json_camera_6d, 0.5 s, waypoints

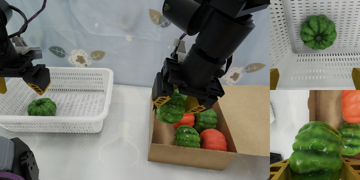R 82 31 335, -26 67 69, 96 24 12, 52. L -290 -1 401, -3 75 66, 100 3 1, 89. Camera 405, 3 -75 -66
{"right": {"position": [0.082, 0.031, 0.335], "rotation": [0.086, -0.700, 0.709, 0.963, 0.242, 0.122], "gripper": 0.052}, "left": {"position": [-0.290, -0.001, 0.401], "rotation": [0.015, -0.659, 0.752, 0.999, 0.033, 0.009], "gripper": 0.089}}

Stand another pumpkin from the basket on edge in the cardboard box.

{"right": {"position": [0.082, 0.071, 0.356], "rotation": [0.086, -0.699, 0.710, 0.963, 0.241, 0.121], "gripper": 0.041}, "left": {"position": [-0.289, 0.029, 0.452], "rotation": [0.007, -0.660, 0.751, 0.999, 0.029, 0.017], "gripper": 0.088}}
